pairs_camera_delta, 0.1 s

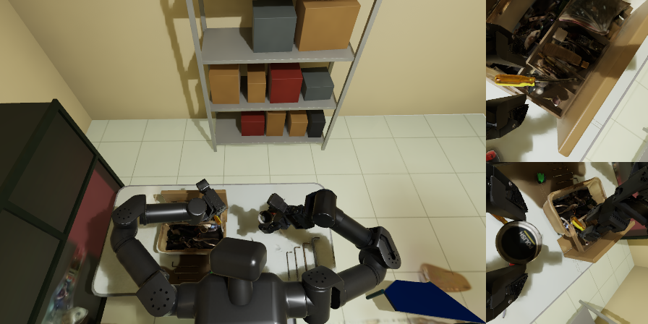R 94 253 1184, -54 19 82, 50 -72 49, 68. L -141 263 1309, -9 42 90, 82 -49 31, 45. Camera 1392, -2 -57 -82

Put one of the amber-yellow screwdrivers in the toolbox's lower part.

R: position x=+0 y=+0 z=+0 rotation rx=+0.0 ry=+0.0 rz=-0.1 grip=-11 | L: position x=+0 y=+4 z=+4 rotation rx=+0.0 ry=-0.1 rz=+0.1 grip=+1
